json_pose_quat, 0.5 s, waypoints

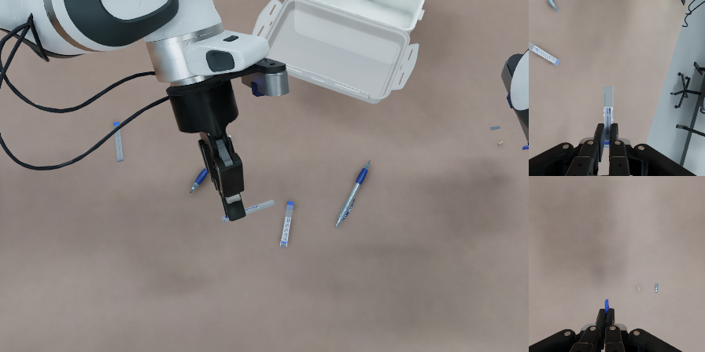R 397 -429 92, 7 -6 -100, 98 17 6, 3. L 254 29 170, -67 -24 -71, -65 -29 71, 10. Camera 0 -3 799, 43 -1 -90, 0 -100 1
{"right": {"position": [0.397, -0.429, 0.092], "rotation": [0.044, 0.645, 0.763, 0.001], "gripper": 0.003}, "left": {"position": [0.254, 0.029, 0.170], "rotation": [0.307, 0.770, -0.511, -0.228], "gripper": 0.010}}

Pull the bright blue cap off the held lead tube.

{"right": {"position": [0.409, -0.441, 0.044], "rotation": [0.000, 0.641, 0.767, 0.000], "gripper": 0.000}, "left": {"position": [0.254, 0.029, 0.171], "gripper": 0.008}}
